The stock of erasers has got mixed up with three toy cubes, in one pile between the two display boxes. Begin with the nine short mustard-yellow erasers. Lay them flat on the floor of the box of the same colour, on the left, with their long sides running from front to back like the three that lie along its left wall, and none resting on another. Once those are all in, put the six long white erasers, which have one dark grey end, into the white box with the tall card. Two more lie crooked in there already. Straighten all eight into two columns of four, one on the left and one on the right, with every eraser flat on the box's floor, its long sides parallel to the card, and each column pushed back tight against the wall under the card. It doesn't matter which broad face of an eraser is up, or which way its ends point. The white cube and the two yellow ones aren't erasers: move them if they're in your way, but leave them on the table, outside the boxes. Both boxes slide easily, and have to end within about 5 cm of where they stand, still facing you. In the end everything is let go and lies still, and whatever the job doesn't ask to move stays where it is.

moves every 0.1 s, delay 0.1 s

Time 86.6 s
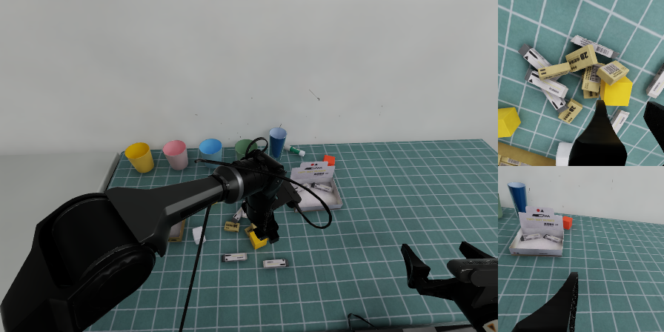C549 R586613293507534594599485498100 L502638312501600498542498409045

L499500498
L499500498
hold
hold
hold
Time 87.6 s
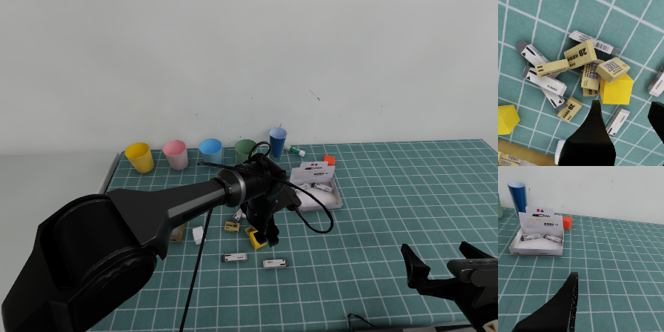C549 R586613293507534594599485498100 L501640311498600500542501409055

L501506500507501497500
L502506500508501497500
L502506501507500497500
L502507501507500496500
L501507501506500497500
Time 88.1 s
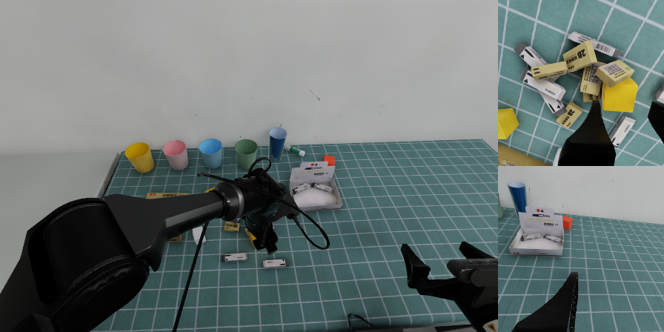C549 R586613293507534594599485498100 L501644311500600508541507409055

L502506502505501497500
L502506502503501498500
L502506502503500498500
L501508501
L501510501
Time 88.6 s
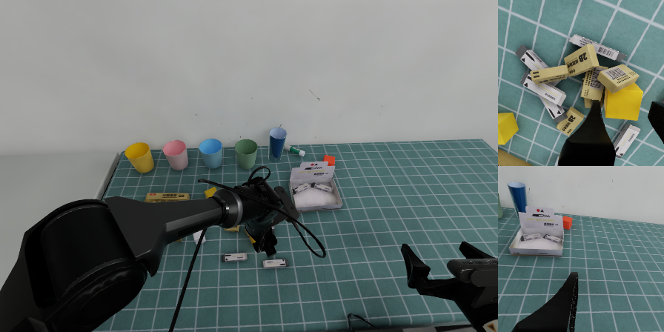C549 R586613293507534594599485498100 L501646312502599513541511410055

L501511500501501499500
L500508500
L500505499
L500503500
L500503500
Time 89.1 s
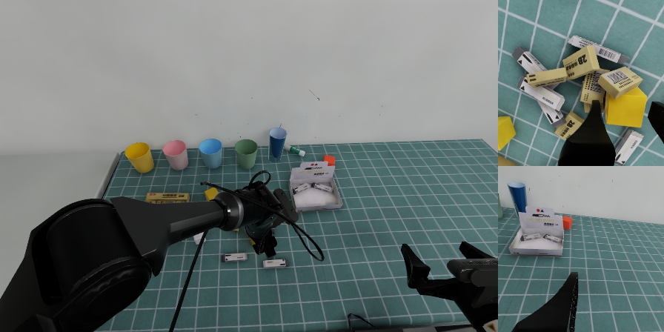C549 R586613293507534594599485498100 L502648312502599514541512410055

L500503499
L500503499
L500502500
hold
hold
hold
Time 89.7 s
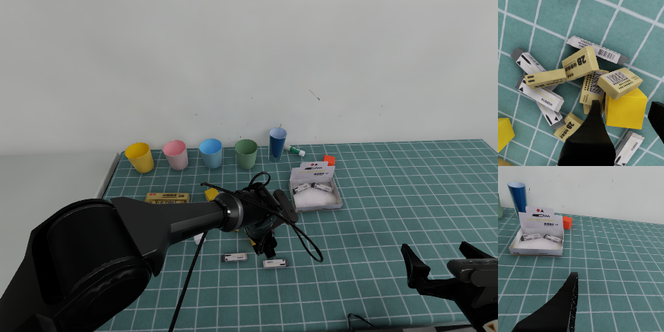C549 R586613293507534594599485498100 L502649312503599514541512410055

hold
L499500500500500500471
L499500500500500500471
L499500500500500500484
L500500500500500500491
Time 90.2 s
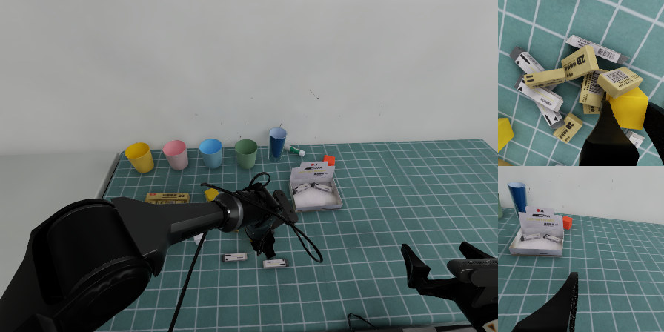C549 R586613293507534594599485498100 L502649312503599514541512410036

L500500500500500500491
L500499500500500500491
L499488498
L498477496
L496470494
L495467493
L484477489
L473488485
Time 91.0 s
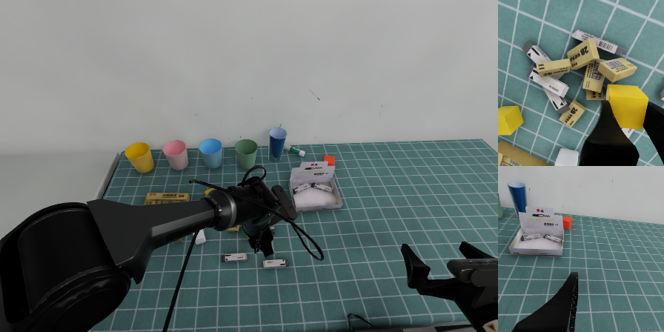C549 R586613293507534594599485498100 L499642310502599515541513410036

L467497483
L465502485
L464502486
L462503486
L473501490
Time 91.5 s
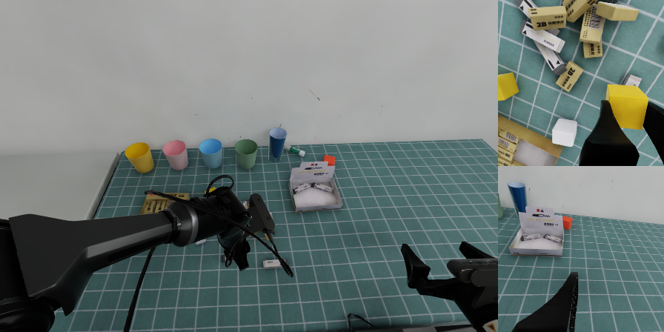C549 R586613293507534594599485498100 L485642303501599514540512409036

L473502490
L470502489
L465503487
L473502490
L477502492
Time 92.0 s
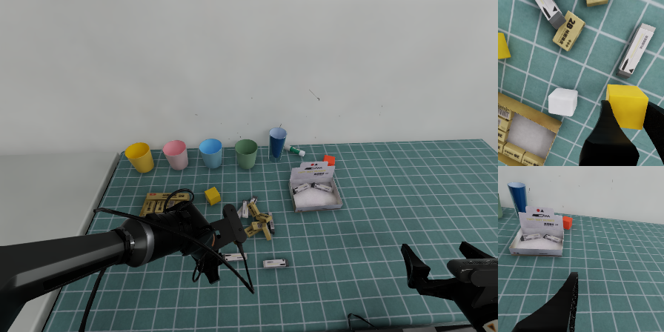C549 R586613293507534594599485498100 L471644297501599514540512409036

L480503493
L482503493500499499490
L485502494
L488501496
L492500497
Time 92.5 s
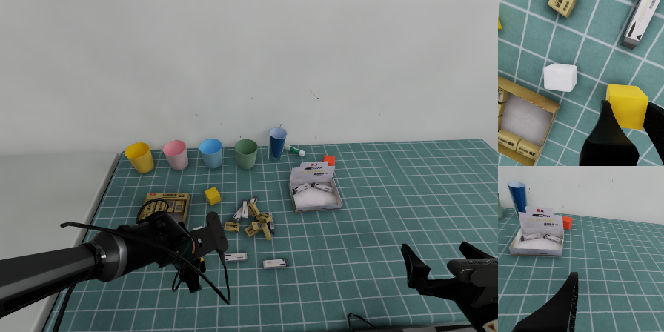C549 R586613293507534594599485498100 L463645294501599514539512409036

L496502498
L498504500
L499506500
L499508500
L499508500
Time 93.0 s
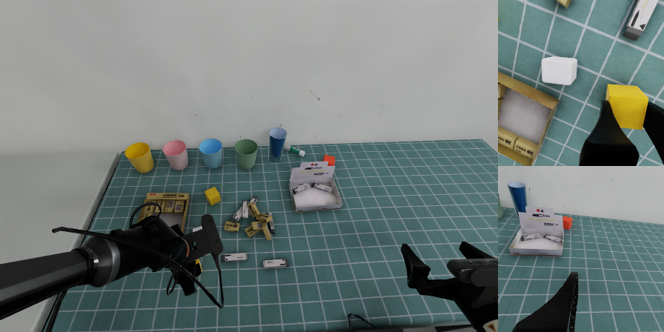C549 R586613293507534594599485498100 L461647293502599514540512409036

L499506500
L500503500
hold
hold
hold
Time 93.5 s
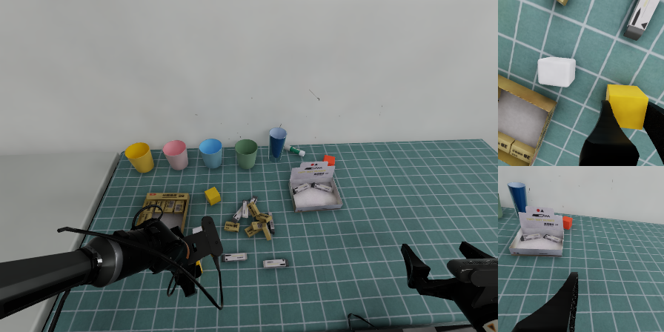C549 R586613293507534594599485498100 L461648293503599514540512409036

L500501500500498500514
L500500500500498500510
L500489500500498500506
L500478500
L506477506500508502500
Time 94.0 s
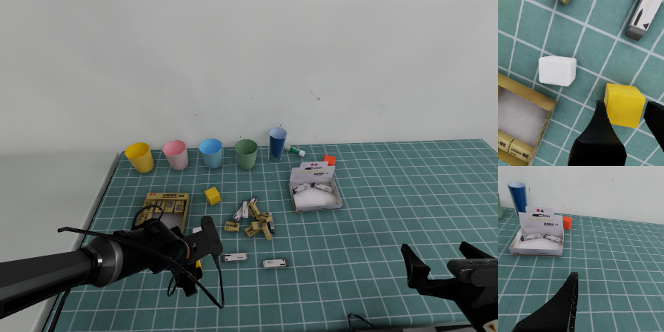C549 R586613293507534594599485498100 L461647293503599515542512410046

L513482511499516504500
L519488516499522504500
L522493517499524505500
L522495518499524505500
L523496518499524505500
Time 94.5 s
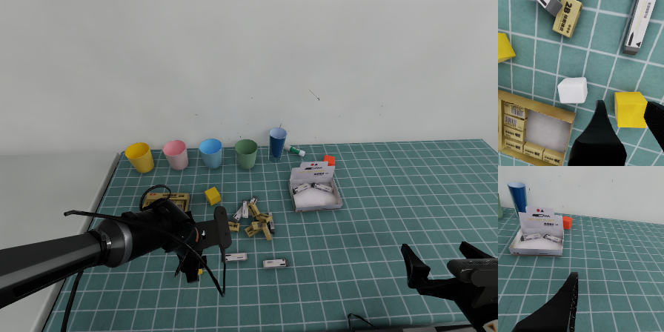C549 R586613293507534594599485498100 L467642301501599514517514402046

L522496518499524506500
L522496518499525506500
L522496518499525506500
L522495518499525506500
L522495518499525506500
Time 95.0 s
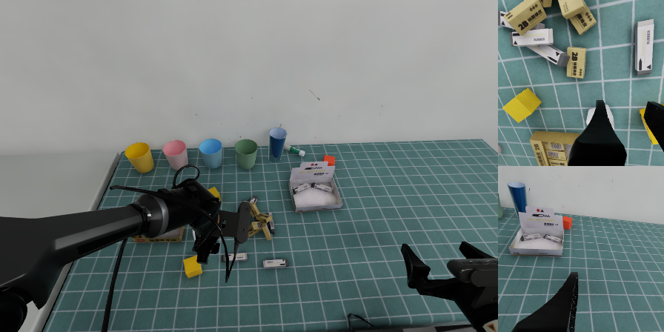C549 R586613293507534594599485498100 L474642309498599513487513402046

L522495518499525506500
L521495518499525506500
L521495517498525506500
L521495517499525506500
L521495517499525506500
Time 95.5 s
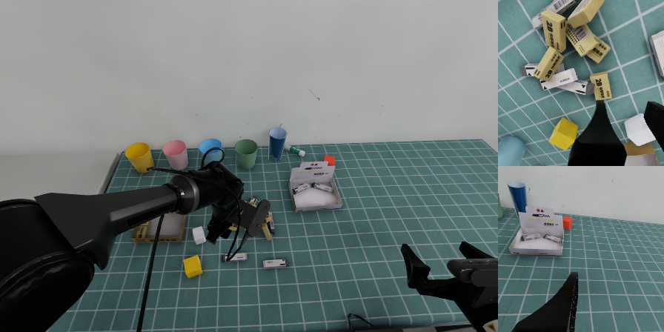C549 R586613293507534594599485498100 L483641319495599513454510412046

L522495517499525506500
L522494518499525507500
L521494517499525507500
L520494516499524507500
L513495510499517505500
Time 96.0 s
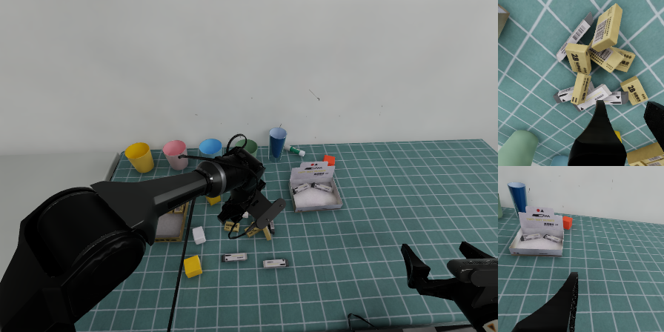C549 R586613293507534594599485498100 L492640327493599514428505431046

L511495509499511504500
L511495509499507502500
L512495509499505502500
L511495507499505502500
L509495504499504501500
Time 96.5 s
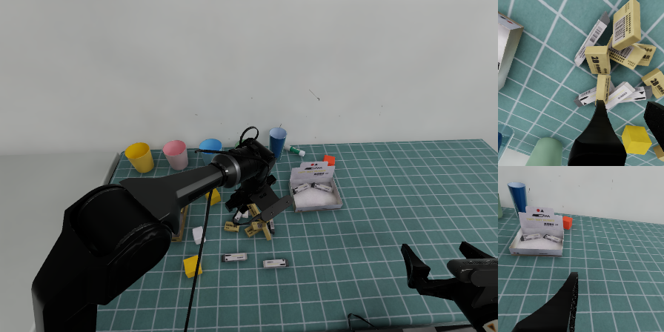C549 R586613293507534594599485498100 L497640333491599515420502440046

L508495503500503501500
L508495503500503501500
L508495503500503501500
L508495502499503501500
L505495501499503501500
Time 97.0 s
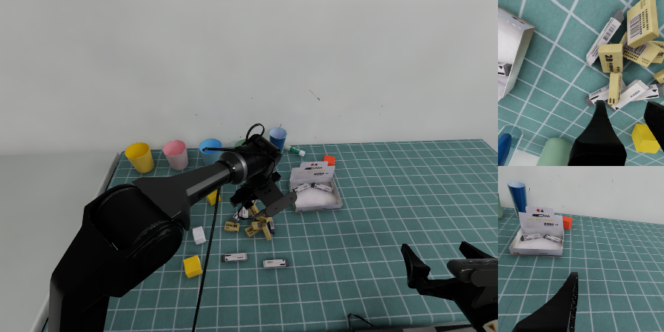C549 R586613293507534594599485498100 L500640336491598515418501443046

L503495499
L502496497
L502496497
L502496497
L502496498
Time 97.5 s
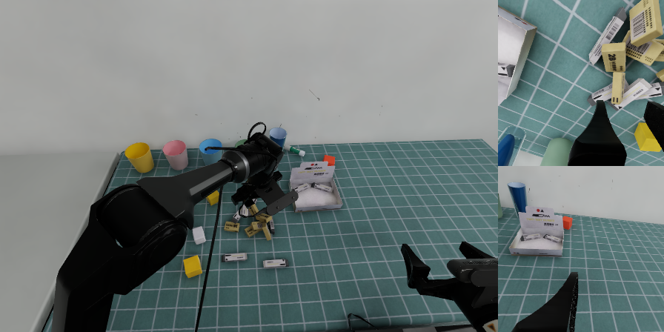C549 R586613293507534594599485498100 L501640336491598515417501444046

L501497498
L501498499
hold
hold
hold
L499508501499500501483
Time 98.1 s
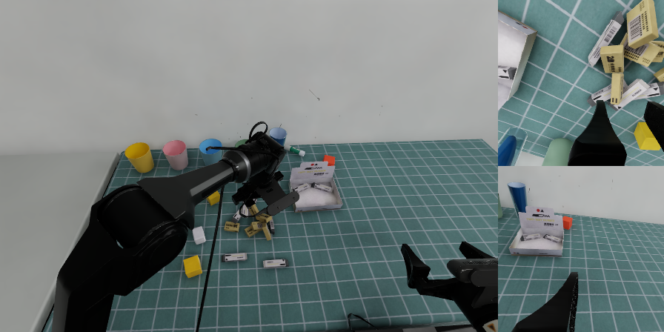C549 R586613293507534594599485498100 L501639336490599514417500445046

L499514501498500502483
L499519501497500502491
L498519501496500502500
L498516501497499502500
L498513501
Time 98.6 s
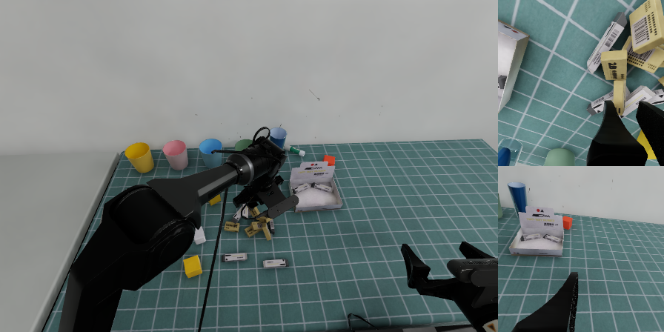C549 R586613293507534594599485498100 L501644336488599512416496445029

L497511501498499501500
L497511502
L497512502498499501500
L497510502
L498507502
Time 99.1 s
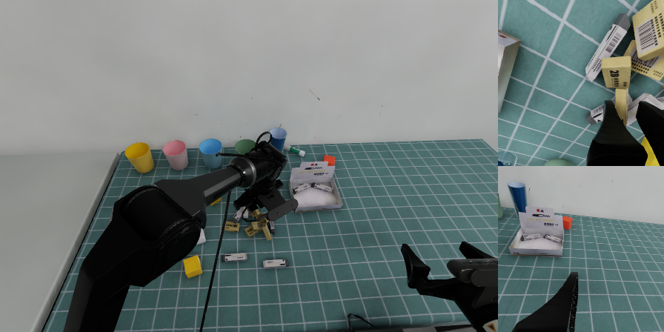C549 R586613293507534594599485498100 L501648335486599509416494446029

L498504502
L498503503
L498503503
L499503502
L499502501
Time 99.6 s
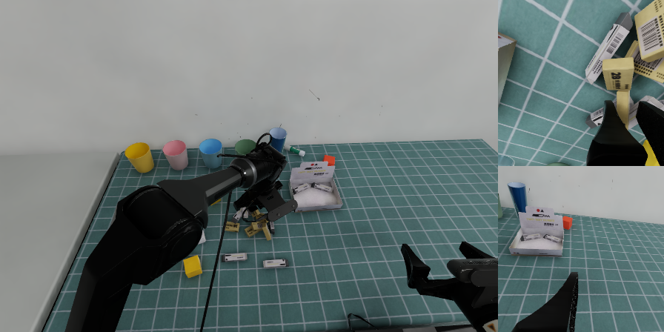C549 R586613293507534594599485498100 L501649335486599509416493446029

hold
hold
hold
L500500500499500500477
L500500500499500500477
L500500500500500500490
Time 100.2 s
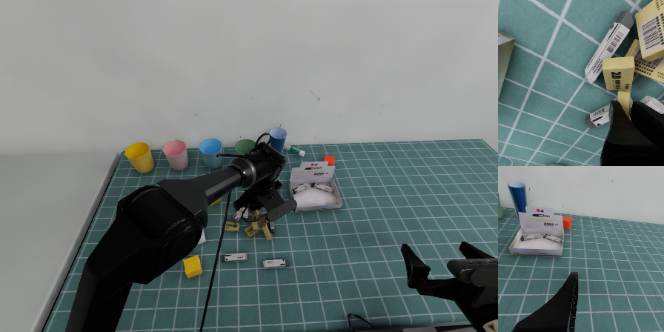C549 R586613293507534594599485498100 L500649336486599508417493445014

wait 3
L501488499501499499491
L503477498503498497491
L505473496505492495492
L506473493505486493492
L510480490506482491492
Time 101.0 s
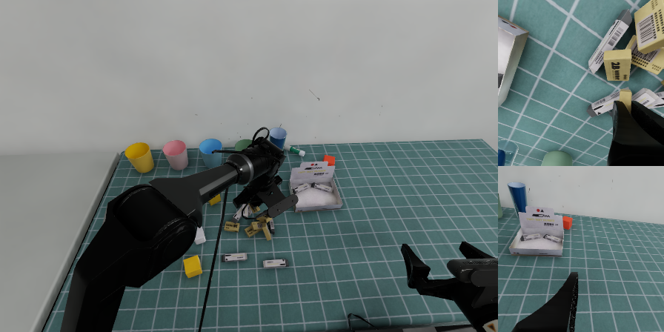C549 R586613293507534594599485498100 L501644336489599511419497441010

L513484489507482490492
L517488489509481489492
L518490489510481489492
L518492488510481489492
L518494489510482489492
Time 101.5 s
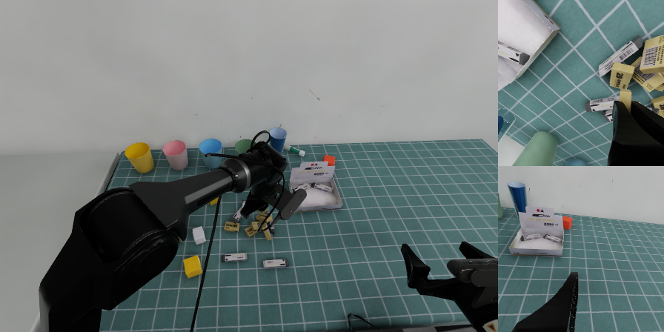C549 R586613293507534594599485498100 L505639331497598519438513423009

L518495489510482489492
L519495489511482489492
L519495489511481488492
L519494489511481488492
L519494489510481488492
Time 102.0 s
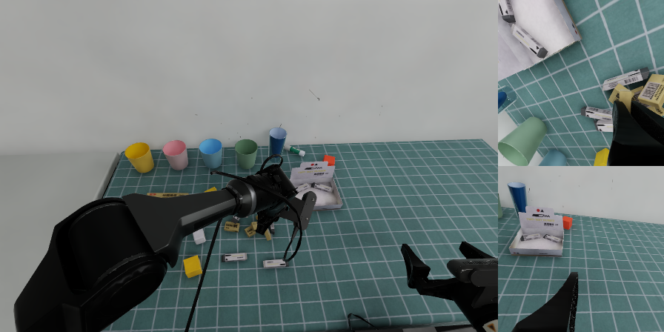C549 R586613293507534594599485498100 L511639326503595532463531412009

L519494489510482488492
L519494489510482488492
L519494489511482488492
L519494488511482488492
L519494488511482488492
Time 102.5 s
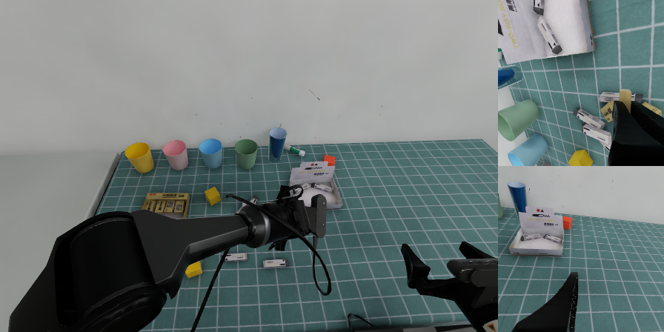C549 R586613293507534594599485498100 L517639321505589546492546412009

L519496488510482488492
L516499487509481489492
L513501488509480490492
L513501489510480490492
L516506489509484492492
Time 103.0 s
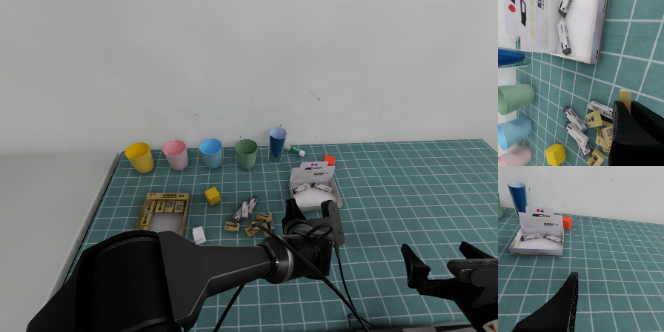C549 R586613293507534594599485498100 L524639316504581558522556420009

L518511488507488493492
L514509492505493496492
L510510495504496497492
L508510497503498498492
L507511498
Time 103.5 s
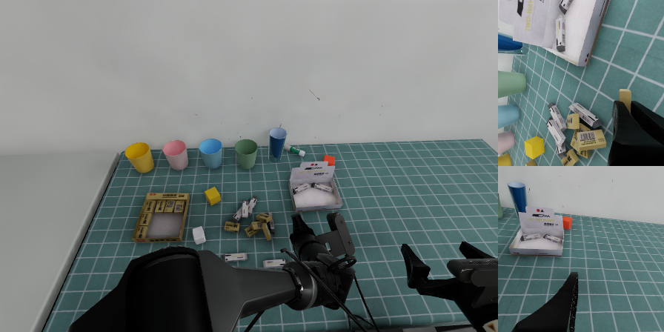C549 R586613293507534594599485498100 L528645312501577564535559428009

L507510497
L508508498
L509506497
L509505497
L509504497
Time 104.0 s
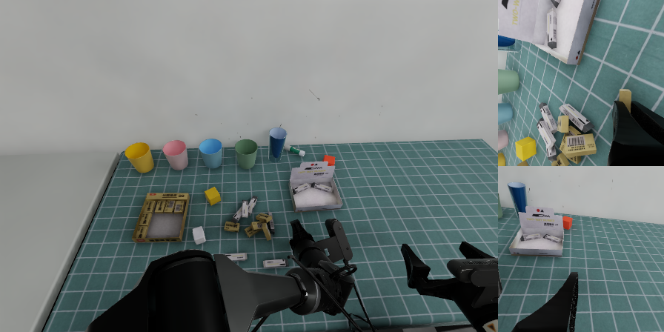C549 R586613293507534594599485498100 L529650311499577564536560429009

L508504498
L508504498
L507503498
L506503498
L506503497
